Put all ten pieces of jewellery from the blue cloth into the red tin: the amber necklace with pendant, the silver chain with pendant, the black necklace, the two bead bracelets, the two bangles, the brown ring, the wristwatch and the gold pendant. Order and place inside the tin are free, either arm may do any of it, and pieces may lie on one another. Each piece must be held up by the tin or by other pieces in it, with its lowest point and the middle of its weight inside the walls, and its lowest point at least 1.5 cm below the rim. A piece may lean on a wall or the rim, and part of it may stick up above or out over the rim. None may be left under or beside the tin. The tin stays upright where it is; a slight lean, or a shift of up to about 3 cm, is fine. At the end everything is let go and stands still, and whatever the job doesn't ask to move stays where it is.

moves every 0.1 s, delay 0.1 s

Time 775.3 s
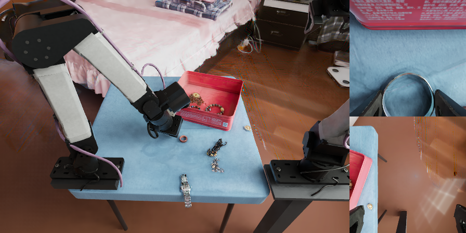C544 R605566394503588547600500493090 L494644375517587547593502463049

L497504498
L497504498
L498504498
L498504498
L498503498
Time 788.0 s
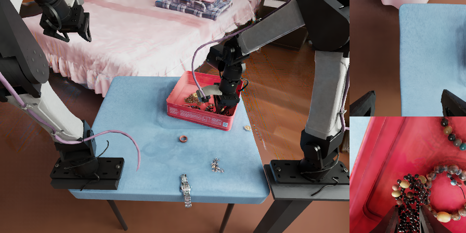C544 R539637387486599497492502600020 L428569401500588547600502496063

R494501506501503505515
R495501505501502504513
R495500505501502504500
R496500505500502504500
R496500504500502504500
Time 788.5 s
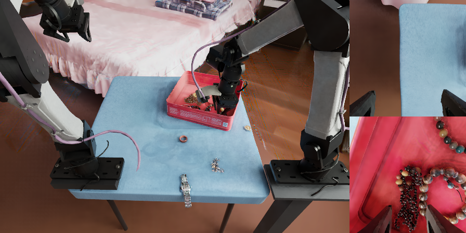C544 R539637388485599498492501600034 L428569401500588547600502496063

R496500504500502503500
R497500502
R498501501
hold
hold
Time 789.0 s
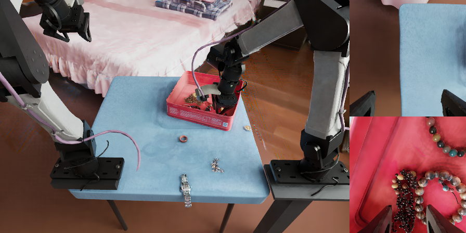C544 R538637389482598498494501600034 L428569401500588547600502496063

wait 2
R502494497499500499500
R504487495498500498500
R504473494
R503459496
R497447495502502500500
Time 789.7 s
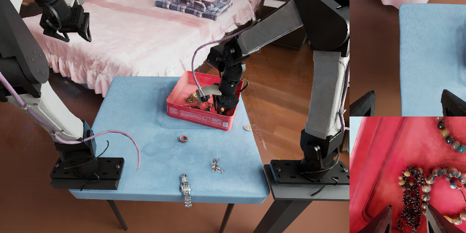C544 R539635387484599494494505600034 L428569401500588547600502496063

R493442492504505500500
R488453478504511499510
R484465466503517497510
R483478456502524495511
R485488452501531494506
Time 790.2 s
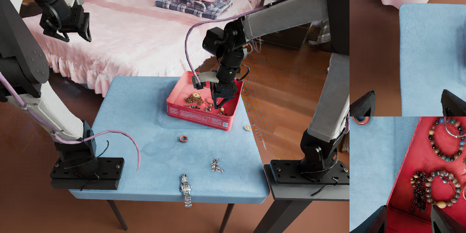C544 R531620379483598500506501600046 L428569401500588547600502496063

R488494452501538493506
R488494454501543493500
R487493456502548494500
R486492456502550494500
R486493457501552495500
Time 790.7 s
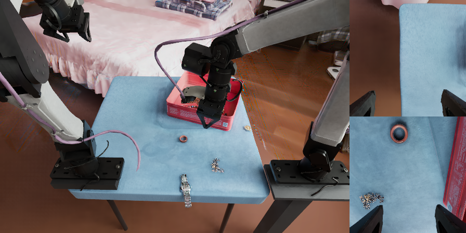C544 R522620357493600501547502588052 L428569401500588547600502496063

R484494457500553495500
R480495459500552496500
R478497459500550497500
R479498459501547497500
R478499459501544498500
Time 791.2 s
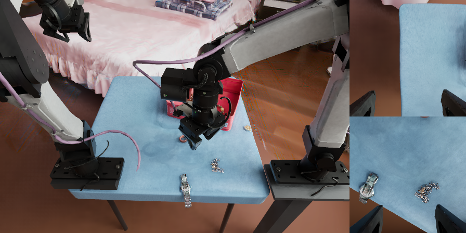C544 R514622337500600499587500550052 L428569401500588547600502496063

R478501461501539499500
R480502464500534500500
R482504471501526501500
R482506475501520502500
R485508484502513502500
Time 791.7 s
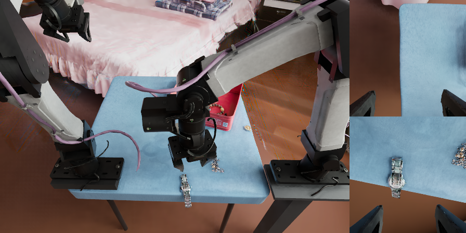C544 R508626322504600497599497516052 L428569401500588547600502496063

R489509489503508502500
R491504496503504503500
R493499499503502503500
R495498501503501502500
R497498502503500501500
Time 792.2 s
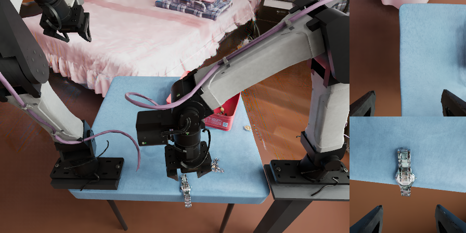C544 R505628319502600496600498508052 L428569401500588547600502496063

R498498502503499501500
R498497502503499501500
R498498502503499501500
R498498502503499501500
R498498502
R498497502
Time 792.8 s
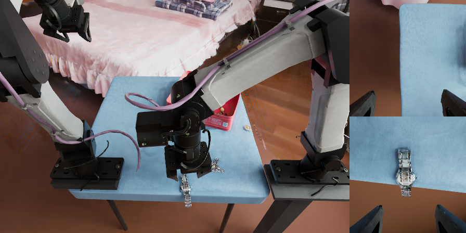C544 R505628319502600498600498509052 L428569401500588547600502496063

R498498502
R498498501
R498498500
R498498500
hold
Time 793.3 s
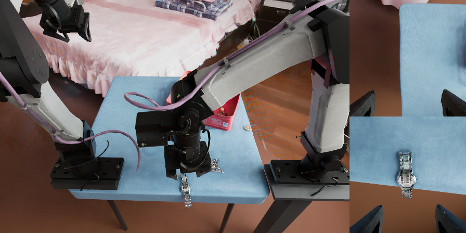C544 R505628320502600499600499509052 L428569401500588547600502496063

hold
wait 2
R501513500
R500526501
R502537502
R506544502
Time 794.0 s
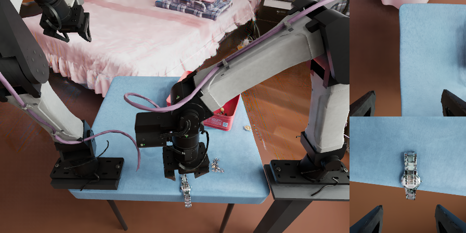C544 R504632320501600499600499509052 L428569401500588547600502496063

R506537502500500498500
R503528501
R501521501
R503519501
R505519502
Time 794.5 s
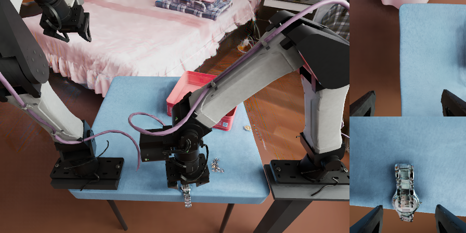C544 R505642320502600499600498509052 L428569401500588547600502496063

R507520502
R508520502
R509519501500500498500
R510517501500500497500
R513517502500500496500
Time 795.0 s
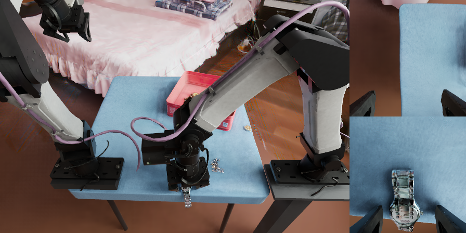C544 R505644320501600499600499509052 L428569401500588547600502496063

R512513502500500496500
R511509502500500496500
R510509501500500496486
R508509501500500497486
R504506501500500498460
R500504500500500499462
R500504500500500499469
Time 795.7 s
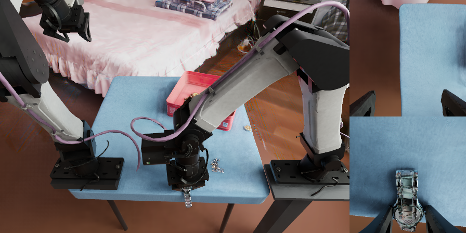C544 R505644320501600499600499509032 L428569401500588547600502496063

R500504501500500499469
R501504501500500499469
R502504501
R502504501
R502504501
R502504501
R502504501
R502504500
R502504500
R508488500500500496490
R514472501500500493490
R517445509500500494490
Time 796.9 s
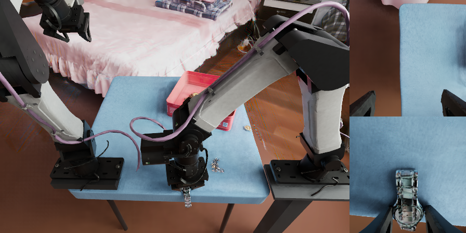C544 R506643320503600499600497509032 L428569401500588547600502496063

R517421516500500496490
R521414538499500500490
R527419555499500502490
R539441570499500500490
R545457573499499498490
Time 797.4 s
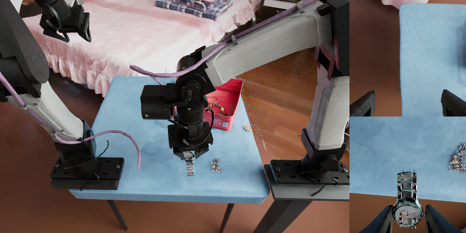C544 R510618337501600499600499503032 L428569401500588547600502496063

R544469574499498498490
R541472574500498500490
R539475576500498502490
R538477576501498503490
R537482577501498502490
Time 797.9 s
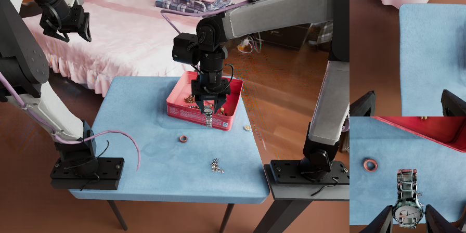C544 R527611371502600498600498493032 L428569401500588547600502496063

R536490577500498501490
R534501578500498500490
R533508579501498501490
R528524572503497502490
R524539567504496503490
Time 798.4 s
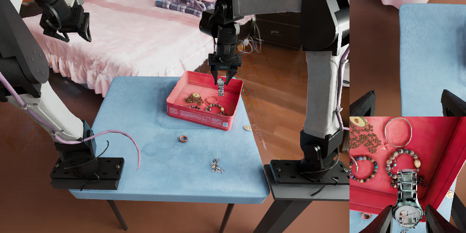C544 R543614406501600498599498485032 L428569401500588547600502496063

R514551546504495503490
R504555532504495503490
R498544516504496503490
R496536506503496502490
R497521503502498502490
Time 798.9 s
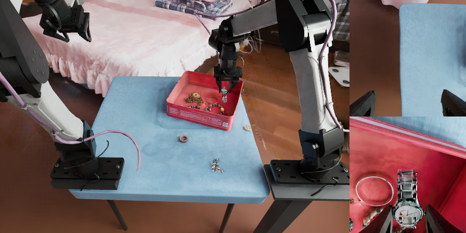C544 R549636415502600496599497487032 L428569401500588547600502496063

R498511502502498502490
R498503502502499502515
R498500500501499501515
R499499499501499501514
R499498498
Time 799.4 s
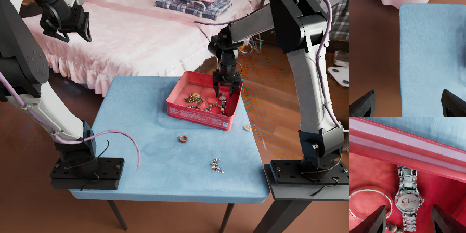C544 R548639416502600497599498488046 L428569401500588547600502496063

R499498498
R499498498
R499497498
R499496499
R499496500
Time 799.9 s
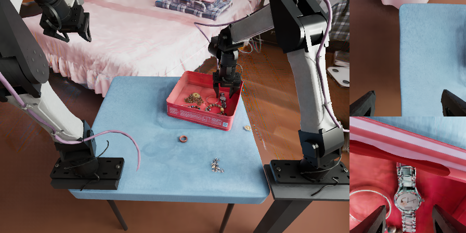C544 R549640416502600497599498488046 L428569401500588547600502496063

R498495501
R498495501
R498495501
R498495501
R498495501
R499497500
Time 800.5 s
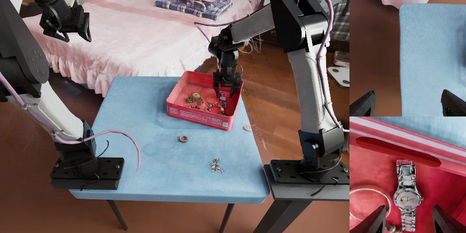C544 R548639416501600498599498489046 L428569401500588547600502496063

hold
hold
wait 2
R502485496498500499500
R503470493496500499500
R491454482497495499500
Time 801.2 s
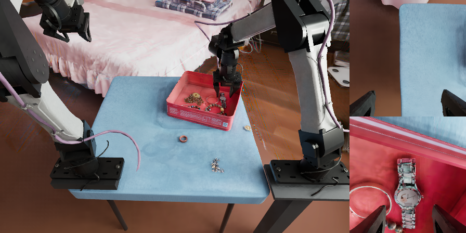C544 R549638415502600497599498489046 L428569401500588547600502496063

R477443473500490500500
R460452452500477501500
R450465438499467500500
R448482430498458499500
R450495426496452497500
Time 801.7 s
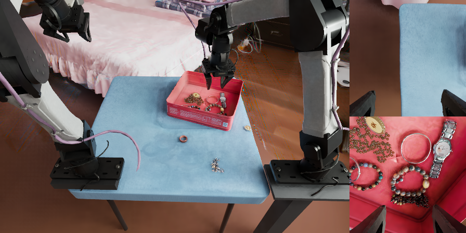C544 R530618398499600502598500521046 L428569401500588547600502496063

R451501427497451497500
R449501430498450498500
R453509438499456499505
R457516447500463500505
R474528468499476499500
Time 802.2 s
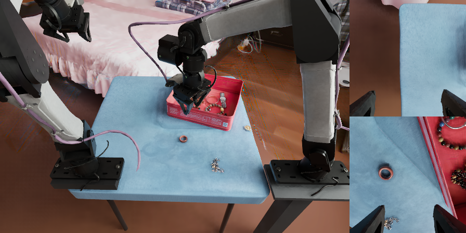C544 R508618368500600501565499576050 L428569401500588547600502496063

R487540484498487497500
R499538497498495496500
R501529501498498496500
R499516503
R498512503
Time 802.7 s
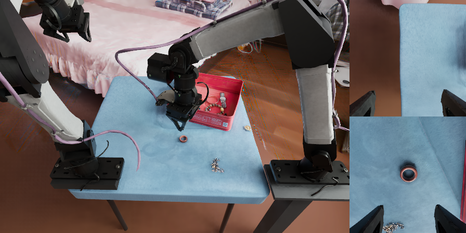C544 R506625363501600500555499583050 L428569401500588547600502496063

R499512502
R500512502
R500510502
R500506501
R499501501
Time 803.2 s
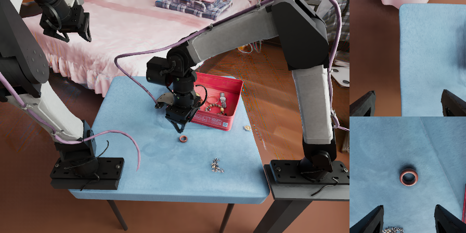C544 R506628363503600499555499584050 L428569401500588547600502496063

R499499502
R499499502
R499499502
R499499501
R498499500
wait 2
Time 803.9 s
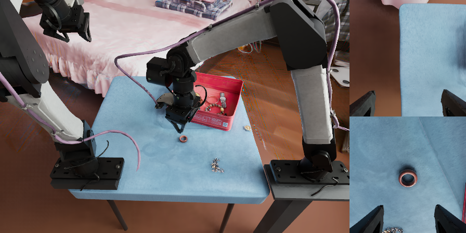C544 R505628364502600499555499583050 L428569401500588547600502496063

hold
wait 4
R498510501500501501500
R495521503501501503500
R496531502
R500538500500500500500
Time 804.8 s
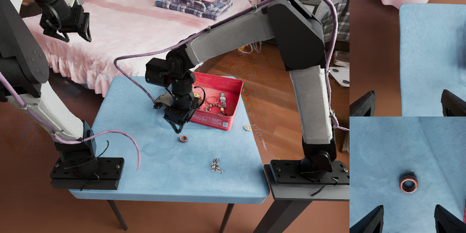C544 R504632365500600500555499583050 L428569401500588547600502496063

R502533499
R502527499
R502519499
R502516499
R503516498
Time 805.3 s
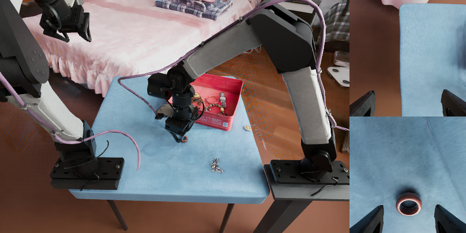C544 R504641365500600500555499583050 L428569401500588547600502496063

R505518497
R507518496
R508518496499501498500
R509514496
R511515495498500497500
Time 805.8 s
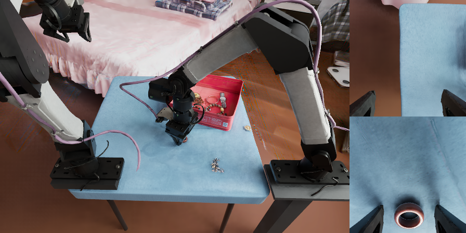C544 R504644365500600501555499583050 L428569401500588547600502496063

R510510495498500497500
R509506495498500497500
R509506496498501497487
R508505496498501497487
R506505496498501498460
R506505496498500498462
R507506496499500498473
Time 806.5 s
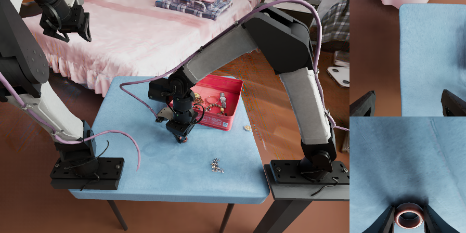C544 R504644365500600500555499583028 L428569401500588547600502496063

R507505496499500498473
R507505496499500498473
R507506497
R507505497
R507505497
R506505497
R506505496
R511492494498500496490
R516479492497500493490
R519453495496501493490
R516427499497500495490
R515411518500500501490
R521408532502500504490
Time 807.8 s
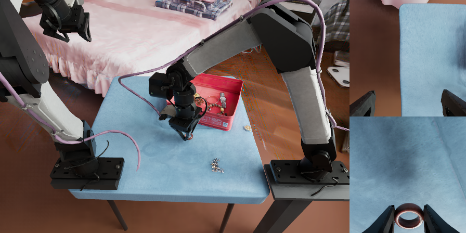C544 R508632365506600497556499583028 L428569401500588547600502496063

R539431547502500503490
R549454555501498501490
R553478560501496501490
R550490563503494502490
R541509558504493503490
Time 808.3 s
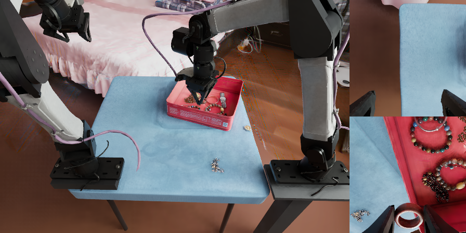C544 R526618388503600497561500579028 L428569401500588547600502496063

R533526554505493504490
R520544536504493502490
R510553521502493501490
R500544509502493501490
R497532507503495502490
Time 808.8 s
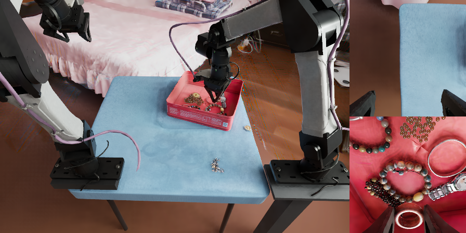C544 R538634399503600496558502581028 L428569401500588547600502496063

R496516507504497502490
R497508506503498502490
R497502505502498501515
R498500503502499500515
R499500501501499500514
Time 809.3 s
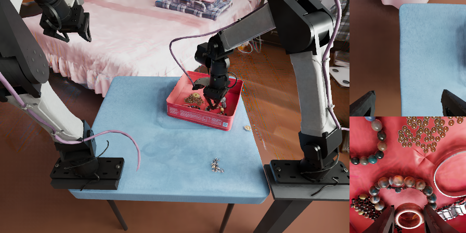C544 R537639400502600498556501583041 L428569401500588547600502496063

hold
hold
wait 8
R503486497499500499500
R505474493497500498500
R503451489498502498500
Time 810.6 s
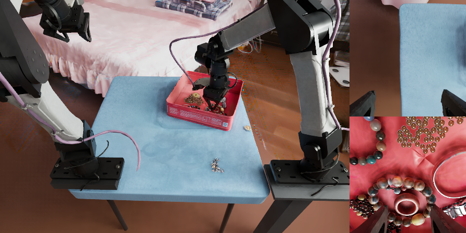C544 R538639399503600496556501583042 L428569401500588547600502496063

R498429489500504500500
R493431474504511502500
R489445455504518503500
R491471430501526501505
R493489420498532500505
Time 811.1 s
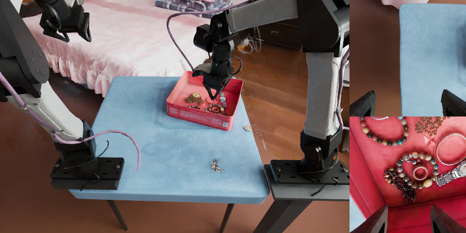C544 R534619388501600501564499577045 L428569401500588547600502496063

R494497418498538500506
R491497422500542501500
R488498426502543503500
R486501428503543504500
R487507437502539505500
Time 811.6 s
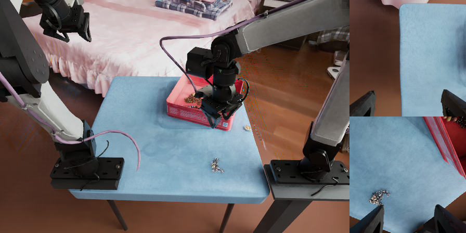C544 R532621353505600498587497549050 L428569401500588547600502496063

R487511444502536505500
R490515462501528504500
R493517474501521503500
R494510488500514503500
R495504496500510503500
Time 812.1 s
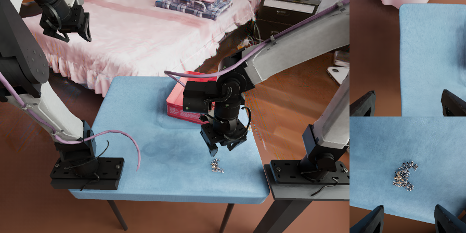C544 R530628337504600499597496525050 L428569401500588547600502496063

R494500499500506503500
R496500498500504502500
R498500498
R499499498
R499499498
